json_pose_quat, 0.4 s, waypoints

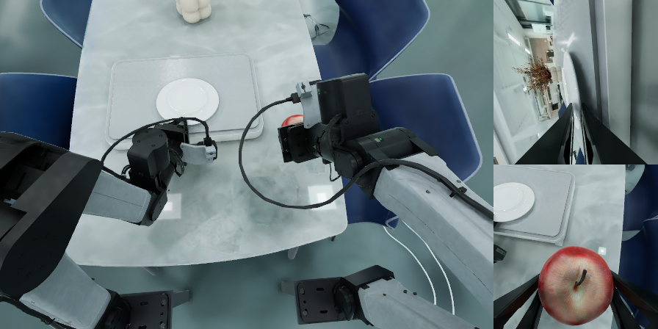R 319 -152 132, 59 15 -79, 24 -97 0, 78. L 402 103 57, 91 -22 -35, -34 8 -94, 14. Camera 52 -7 611, 39 -6 -92, -7 -100 4
{"right": {"position": [0.319, -0.152, 0.132], "rotation": [0.040, -0.941, -0.112, -0.318], "gripper": 0.078}, "left": {"position": [0.402, 0.103, 0.057], "rotation": [0.355, -0.508, 0.644, -0.448], "gripper": 0.014}}

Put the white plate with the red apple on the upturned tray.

{"right": {"position": [0.318, -0.152, 0.132], "rotation": [0.039, -0.941, -0.112, -0.317], "gripper": 0.073}, "left": {"position": [0.409, 0.116, 0.057], "rotation": [0.331, -0.557, 0.658, -0.384], "gripper": 0.024}}
